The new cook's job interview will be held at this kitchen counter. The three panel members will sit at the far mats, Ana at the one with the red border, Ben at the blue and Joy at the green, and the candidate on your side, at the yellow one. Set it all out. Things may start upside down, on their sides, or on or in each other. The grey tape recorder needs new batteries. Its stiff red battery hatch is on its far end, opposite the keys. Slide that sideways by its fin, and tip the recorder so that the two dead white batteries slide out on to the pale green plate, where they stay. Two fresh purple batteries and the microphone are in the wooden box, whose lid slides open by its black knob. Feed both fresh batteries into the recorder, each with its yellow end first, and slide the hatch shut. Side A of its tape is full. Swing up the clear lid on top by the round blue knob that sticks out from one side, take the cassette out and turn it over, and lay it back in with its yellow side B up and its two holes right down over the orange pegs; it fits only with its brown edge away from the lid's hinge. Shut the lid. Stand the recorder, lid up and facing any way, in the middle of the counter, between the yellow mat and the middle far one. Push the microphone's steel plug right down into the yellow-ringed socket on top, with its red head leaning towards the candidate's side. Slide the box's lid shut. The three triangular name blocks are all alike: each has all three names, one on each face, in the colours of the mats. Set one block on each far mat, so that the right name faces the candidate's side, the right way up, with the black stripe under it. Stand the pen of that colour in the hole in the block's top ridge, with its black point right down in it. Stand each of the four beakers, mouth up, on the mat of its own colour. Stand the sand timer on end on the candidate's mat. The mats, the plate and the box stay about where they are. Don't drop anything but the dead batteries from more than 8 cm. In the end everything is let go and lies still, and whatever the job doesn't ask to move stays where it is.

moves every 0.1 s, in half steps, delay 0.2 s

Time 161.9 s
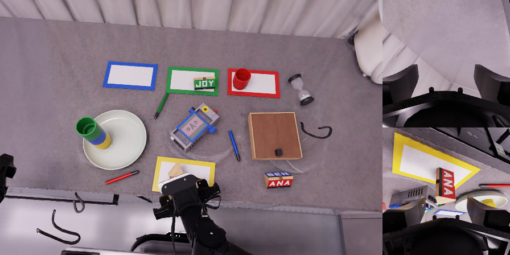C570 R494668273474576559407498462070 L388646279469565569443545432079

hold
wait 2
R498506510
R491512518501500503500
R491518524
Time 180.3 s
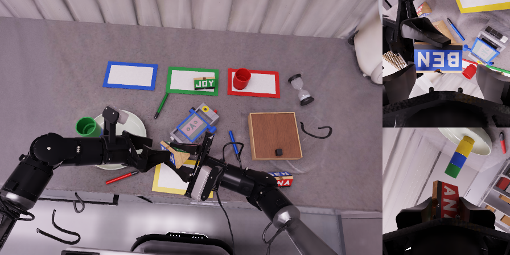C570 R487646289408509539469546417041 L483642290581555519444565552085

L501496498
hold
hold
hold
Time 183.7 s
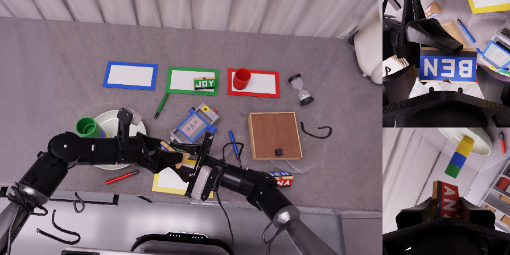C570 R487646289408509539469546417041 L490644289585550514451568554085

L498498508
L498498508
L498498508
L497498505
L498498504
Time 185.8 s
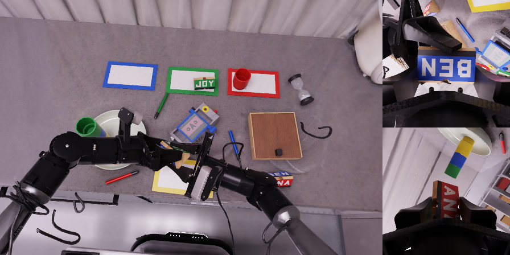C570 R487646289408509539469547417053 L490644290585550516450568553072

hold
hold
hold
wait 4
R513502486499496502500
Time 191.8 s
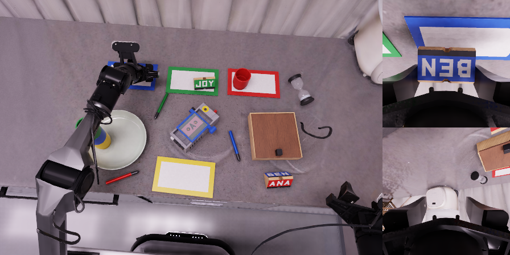C570 R598643264538560571413497550066 L457679370506576564400502507072

R531514499487506498500 L496522503
R523514502487502498500 L496520505
R518514504487502498500 L496520505
R518514504488502497500 L496522503
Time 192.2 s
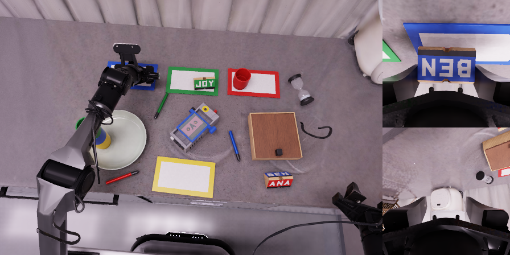C570 R601643263540561569415497553066 L457681370506577564400502507072

R519514502490502498500 L495522502
R514510502492500498500 L495522502
R510504502 L494516504
R506500501 L494510504
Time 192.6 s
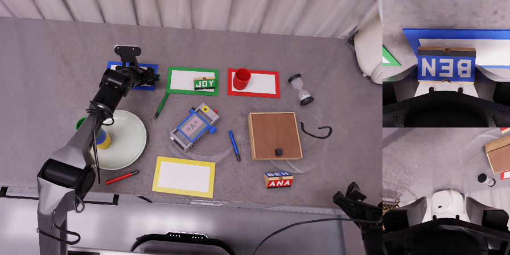C570 R602644264541563566416498554066 L457684370506577563400502507072

L494506504
L494506504
L494506504
L494508504
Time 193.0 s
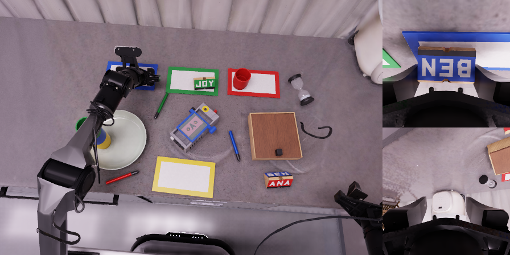C570 R603644264541564565415500553066 L457684370506577563400502507072

L495508502
L495506502
L496504500
L497502501
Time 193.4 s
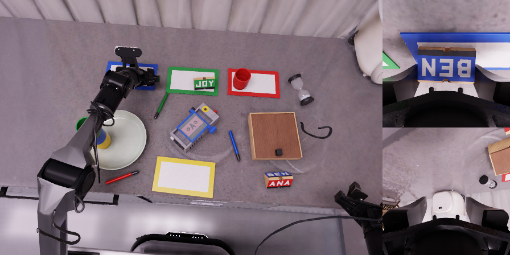C570 R603644264541564565415500553066 L457685370506577564400501508072

L498504499
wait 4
L498502499497500501515
L498502499497500501515
L498502499497500501512
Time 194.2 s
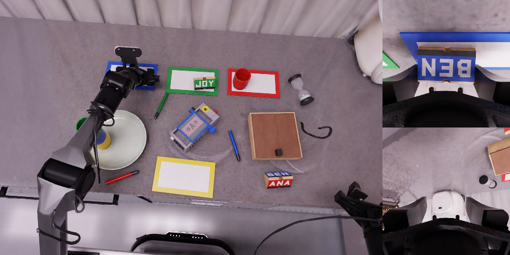C570 R603644264541564565415500553066 L457685370506576564400501508073

hold
L500494500
L502492501
L502496501
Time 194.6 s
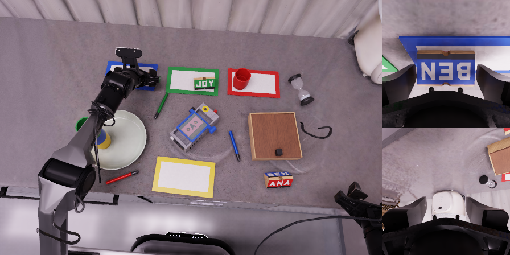C570 R603644264541564565415500553066 L457686370505577563400501507085

hold
hold
hold
L500494496
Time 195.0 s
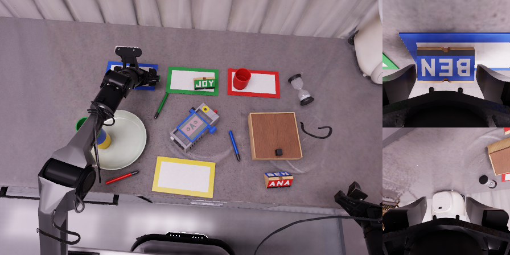C570 R603644264541564565415500553066 L457685370505577563400501507085

L500486491
L500478482498498499500
L497472474
L496462467
L497458463
L492456456499496497500
L488458450499494497500
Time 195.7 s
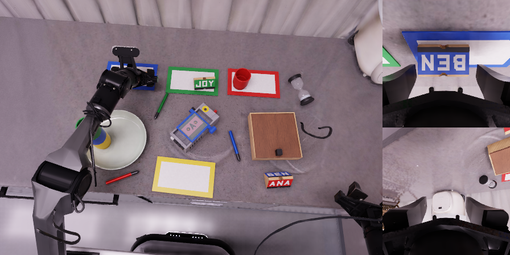C570 R603644264541564565415500553066 L456681367505578563400500507085

L474458443499492497500
L462460440499492497500
L457462446499492497500
L451462450502492496500
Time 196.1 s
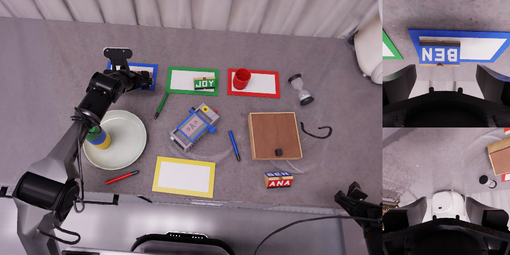C570 R603644264541564565415500553066 L453673359504578562400502504085

L444466451502490496500
L440470449502490496500
L461484466502492496500
L460486468502492496500
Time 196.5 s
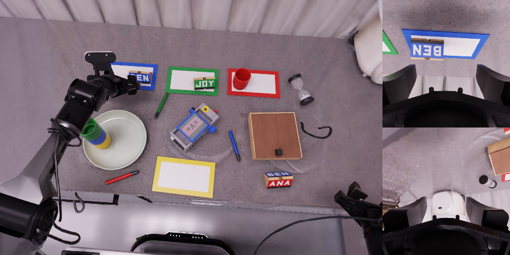C570 R603644264541564565415500553066 L444665350502578562400502500085

L454488463500492496500
L447486453499490497500
L462492469499492497500
L460496468499494497500
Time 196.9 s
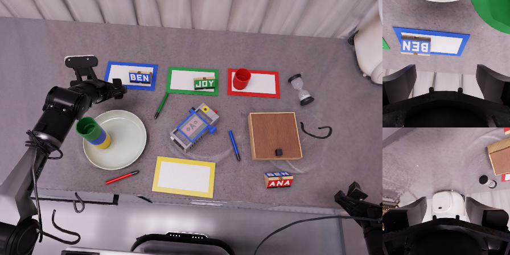C570 R603644264541564565415500553066 L436659343500577564400504495085

L453500460498492499500
L446498450498492499500
L463504467498494499500
R493508501497496501500 L461504466498494499500
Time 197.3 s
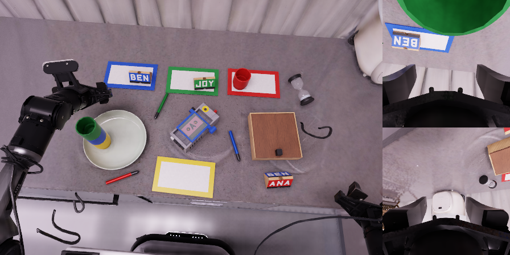C570 R603644264541564565415500553066 L428654336498576565401506490085

R486516502495494502500 L455508459498492499500
R479522503493490501500 L446506450498490499500
R481520502495492502500 L462512469496494500500
R471532504490488502500 L464514468497494501500
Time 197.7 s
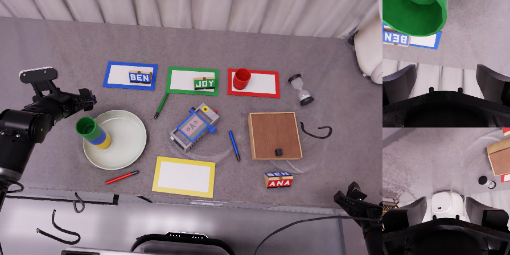C570 R602644264540564566415500552066 L420649328495574567401506486085

R461542508488482503500 L460520459496492500500
R451548510487478505500 L452520446496490500500
R447554510484476506500 L448520442497490501500
R444556511484474506500 L451524439497490501500
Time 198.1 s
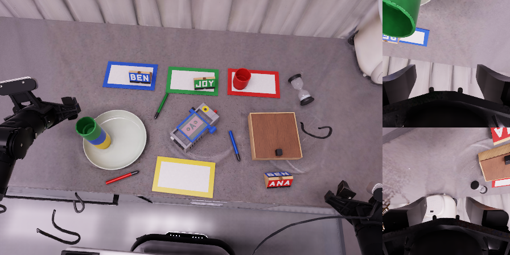C570 R598648266534566566411500545066 L412646320491572569402506481085

R441558512482472505500 L454530438497490501500
R459548507485480504500 L471532464496494500500
R456548508486480502500 L472534465496494500500
R450550512486476502500 L469534459495494502500
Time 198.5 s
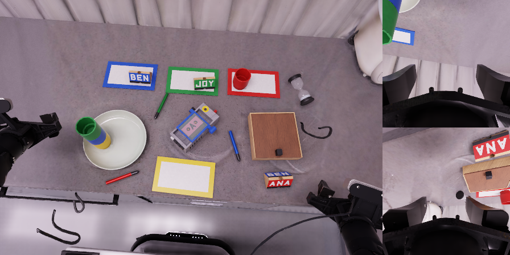C570 R589654268523571566406500533066 L404644308485570570403505475085

R442556515485474504500 L464536445495492502500
R462544511488482503500 L473534467495494502500
R460544510488482501507 L474538466496494500500
R455548512488478503507 L471540459495492502500
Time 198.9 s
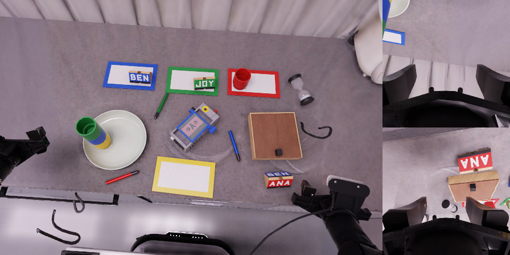C570 R581660270513576564402500520066 L398643298481568571404503471085

R450552512486476502500 L467540453495490502500
R463544507488480501500 L476536471494492499500
R467540504488484501506 L479536479493494497500
R471538504489486499506 L481538484493494497500
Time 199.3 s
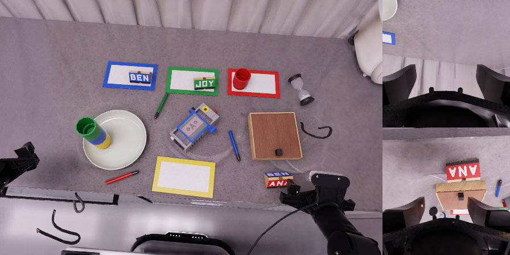C570 R575665273506579560400500509073 L393642288475565572406501466085

R472538502489486499500 L483540485493494497500
R478534500489488499500 L485542490491494496500
R481530498491490500500 L486540498491494496500
R485524495493492501500 L488540506489496495500
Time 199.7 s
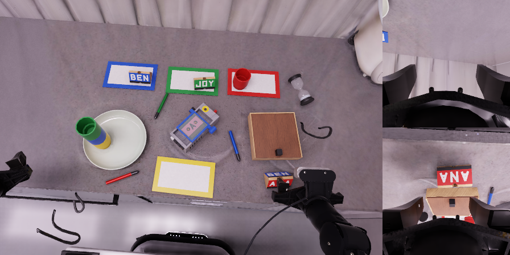C570 R571670275501582557400500502078 L391642282471563572407500462085

R487522494493494501507 L489540508489496495500
R488524492491494500507 L488538507489496495500
R488526492491494500500 L487538505490496493500
R487526494491494500500 L485538504490494493500
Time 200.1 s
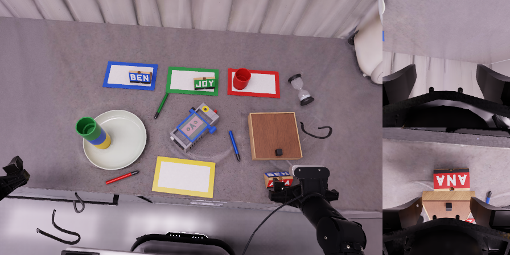C570 R570672276499584555400500499083 L390642280469561573408500460085

R488522492493494501500 L487540509490496493500
R491518491494496499500 L490540515488498492500
R492514489 L493540519488500492500
R494512490 L495540520488500492500
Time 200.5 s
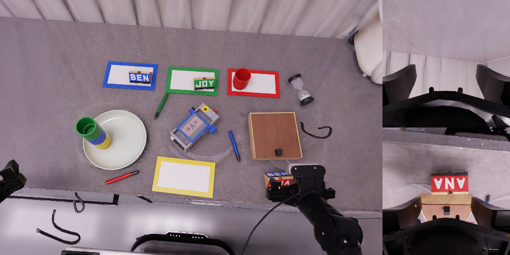C570 R569674276498585553400500497084 L388641277466560572410499457085

R496512489 L496540522488500492500
R496512489 L496540522489500490500
R498512490 L496534518490500493500
R499508493 L495526515494500495500
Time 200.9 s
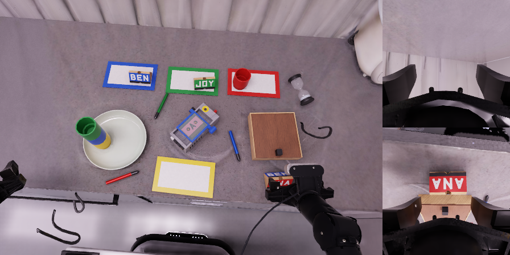C570 R568674276498585553400500496084 L388642277466561571410499457085

R500504496 L497514512
L498504508
hold
hold
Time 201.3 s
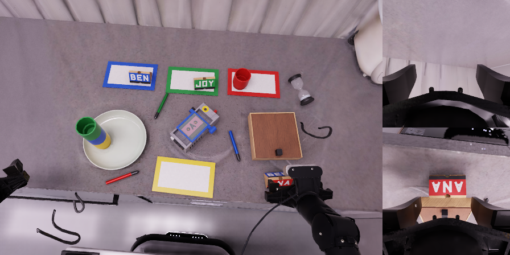C570 R568675275498586551400500496084 L388646279468564569410500457085

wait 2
R497506507502498501500
R495512515504498500500
R496520522
R497524525504496500500
R497524525
